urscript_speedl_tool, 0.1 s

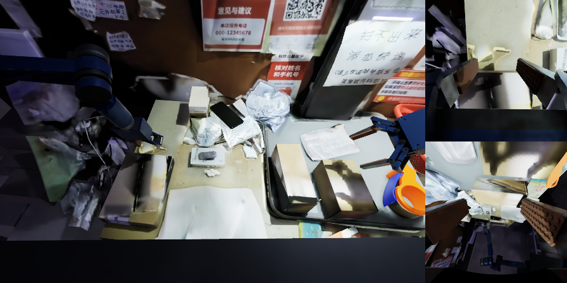R 365 421 287, -60 79 13, -1 15 -99, 73. L -219 569 416, 4 95 30, 99 -1 -11, 61. Base. Head 0 53. Camera 648, 0 80 60, 100 0 0

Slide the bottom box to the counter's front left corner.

speedl(in_tool([0.000, 0.000, 0.000, 0.00, 0.00, 0.00]), a=5) # right
rq_move(0) # right
speedl(in_tool([0.001, 0.001, -0.019, 0.00, 0.00, 0.00]), a=5) # left
rq_move(53) # left
set_base([0.000, 0.000, 0.00])
set_head([0.00, 0.00])
